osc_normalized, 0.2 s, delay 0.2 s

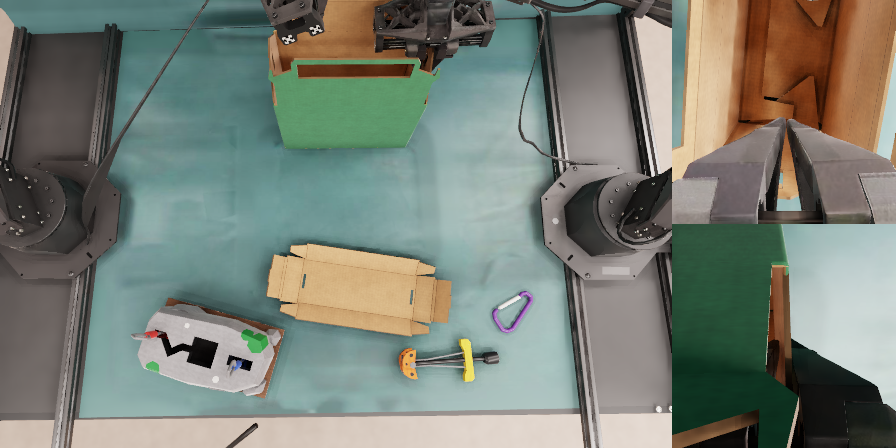R 210 -130 153, -7 -5 -100, 4 -100 5, 2. L 200 27 273, 5 -33 -94, -99 -15 0, 0. Camera -137 12 681, 19 -2 -98, 0 -100 2

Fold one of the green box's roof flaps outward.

[0.000, 0.000, 0.000, 0.000, 0.000, 0.000, 1.00, 0.083, 0.001, -0.020, 0.001, -0.044, 0.000, 1.00]
